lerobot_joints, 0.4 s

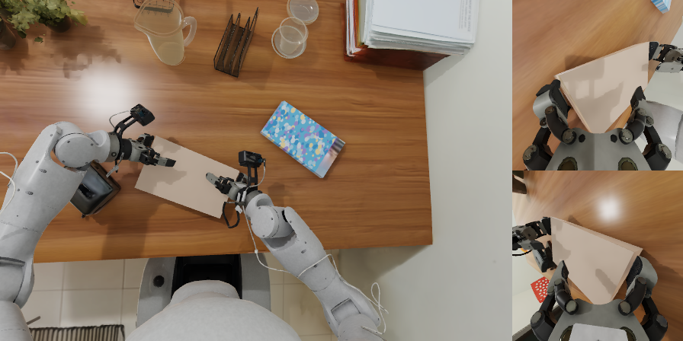R joints -82 -63 52 -113 -25 38 34, 360 -19 60, 50 52 -70, -3 -79 -61, 111. L joints 53 -52 -50 -74 6 -24 -64, 421 159 61, 5 -71 -70, -49 -63 60, 112. Camera 303 16 921, 9 -16 -98, 3 -99 16
{"right_j1.pos": -82.3, "right_j2.pos": -62.9, "right_j3.pos": 52.2, "right_j4.pos": -112.6, "right_j5.pos": -25.5, "right_j6.pos": 38.1, "right_j7.pos": 34.1, "right_grip.pos": 92, "left_j1.pos": 53.4, "left_j2.pos": -52.1, "left_j3.pos": -50.2, "left_j4.pos": -73.7, "left_j5.pos": 6.3, "left_j6.pos": -23.8, "left_j7.pos": -63.7, "left_grip.pos": 93}

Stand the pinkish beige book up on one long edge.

{"right_j1.pos": -83.5, "right_j2.pos": -63.0, "right_j3.pos": 52.4, "right_j4.pos": -113.0, "right_j5.pos": -25.0, "right_j6.pos": 37.3, "right_j7.pos": 33.2, "right_grip.pos": 91, "left_j1.pos": 53.5, "left_j2.pos": -52.7, "left_j3.pos": -49.9, "left_j4.pos": -73.5, "left_j5.pos": 5.6, "left_j6.pos": -24.5, "left_j7.pos": -64.2, "left_grip.pos": 91}
